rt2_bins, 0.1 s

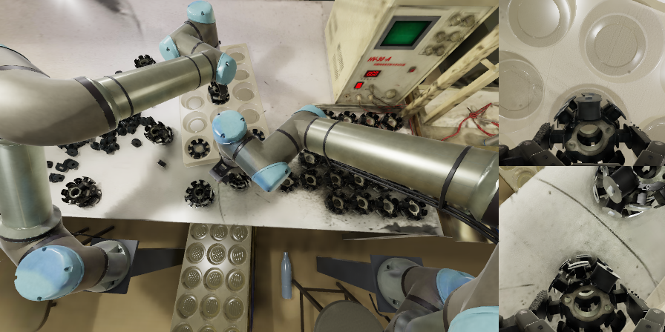R 318 58 63, 0 0 -100, 64 77 0, 85. L 692 177 61, -1 0 -100, 83 56 -1, 86. Camera 83 -1 745, 37 3 -93, 6 -100 -1

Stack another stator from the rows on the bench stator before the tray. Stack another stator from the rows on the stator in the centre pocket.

0 129 128 126 128 128 128 122 128 128 127 128 128 128 122
